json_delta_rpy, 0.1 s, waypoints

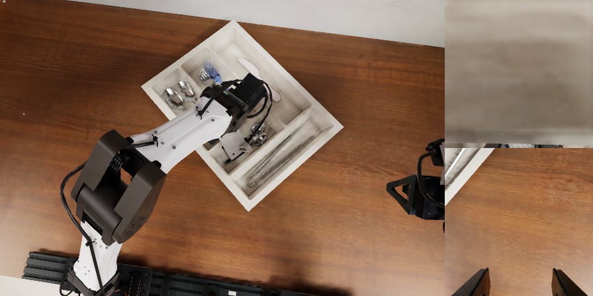R 271 -321 206, 27 31 -91, 13 -95 -29, 38. L 410 64 31, 26 23 -94, -72 69 -3, 17. Camera 152 6 747, 26 4 -96, 15 -99 0

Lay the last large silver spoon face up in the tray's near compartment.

{"right": {"position": {"x": 1.3, "y": -1.5, "z": 0.4}, "rotation": {"roll": 0.3, "pitch": -0.3, "yaw": -0.3}, "grip": 0.42}, "left": {"position": {"x": -4.0, "y": 4.9, "z": -7.1}, "rotation": {"roll": 1.1, "pitch": 1.1, "yaw": -0.2}, "grip": 0.00}}
